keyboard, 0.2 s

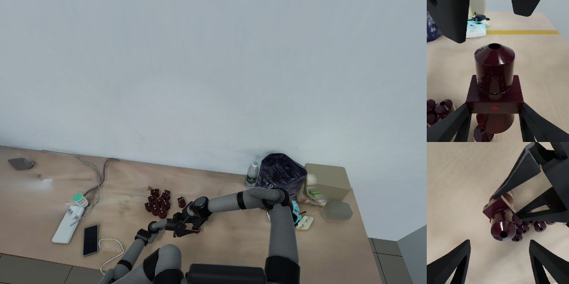R -69 1056 445, 2 100 2, -75 0 67, 59. L -89 1140 447, 98 22 -2, -2 0 -100, 47. Camera 1240, 1 74 67, 100 -1 0

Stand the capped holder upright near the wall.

R> d28 r8 w2 z24 L> w17 q5 x44
